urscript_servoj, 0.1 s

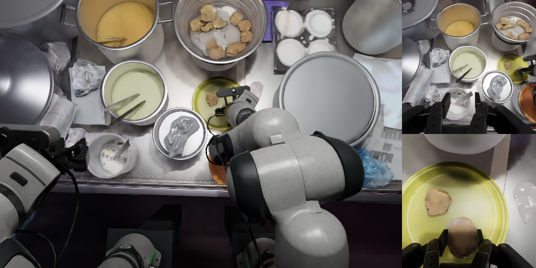R joints 12 53 -2 -126 -3 198 4, 556 -110 71, 33 6 -94, 18 -98 0, 51. L joints 14 -65 -2 -163 -9 126 17, 345 274 593, 48 2 -88, -2 -100 -3, 44. Camera 307 -11 1113, 13 2 -99, 3 -100 -1
servoj([0.2124, 0.9285, -0.0293, -2.1941, -0.0554, 3.4576, 0.0678]) # right
rq_move(109) # right
servoj([0.2511, -1.1289, -0.0418, -2.8468, -0.1580, 2.2007, 0.3011]) # left
rq_move(129) # left

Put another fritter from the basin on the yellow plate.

servoj([0.2159, 0.9708, -0.0294, -2.1561, -0.0519, 3.4655, 0.0706]) # right
rq_move(110) # right
rq_move(128) # left
